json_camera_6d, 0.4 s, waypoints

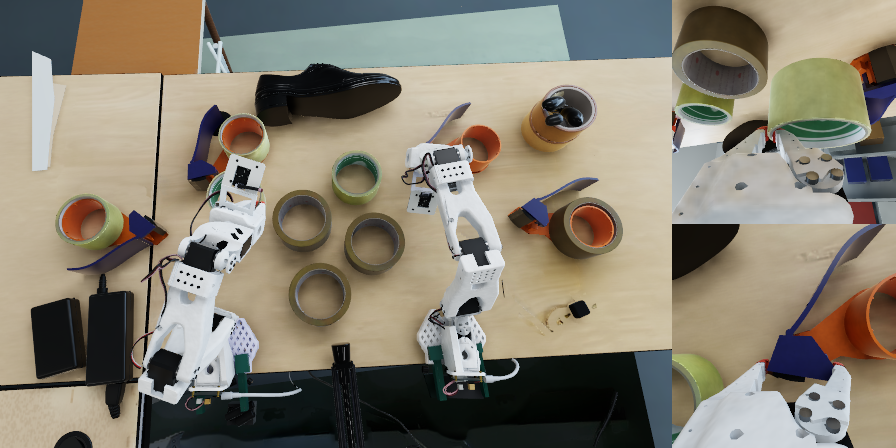R 157 -115 702, -2 -15 99, 99 10 3, 52. L -131 -32 594, 19 -42 89, -95 -31 5, 3. Camera 696, 2 -26 -96
{"right": {"position": [0.157, -0.115, 0.702], "rotation": [0.105, -0.984, -0.145, 0.994, 0.102, 0.032], "gripper": 0.052}, "left": {"position": [-0.131, -0.032, 0.594], "rotation": [-0.252, 0.850, 0.462, -0.949, -0.311, 0.054], "gripper": 0.003}}

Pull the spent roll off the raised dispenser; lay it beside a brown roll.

{"right": {"position": [0.153, -0.111, 0.699], "rotation": [0.112, -0.986, -0.122, 0.994, 0.109, 0.030], "gripper": 0.068}, "left": {"position": [-0.131, -0.032, 0.594], "rotation": [-0.252, 0.851, 0.462, -0.949, -0.311, 0.054], "gripper": 0.000}}
